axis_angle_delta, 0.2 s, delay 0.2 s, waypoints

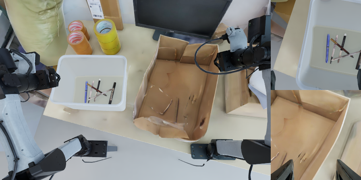R 328 -289 297, 46 12 -88, 25 -97 0, 53. L 253 400 301, 48 8 -87, 17 -99 1, 98. Camera 2 -4 852, 35 8 -93, 2 -100 -7

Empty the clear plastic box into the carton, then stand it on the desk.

right position: 2.9 6.1 1.0; rotation: -0.06 -0.43 0.90 6.9; gripper: 5.2
left position: -3.1 2.4 0.0; rotation: 0.03 -0.06 1.00 8.1
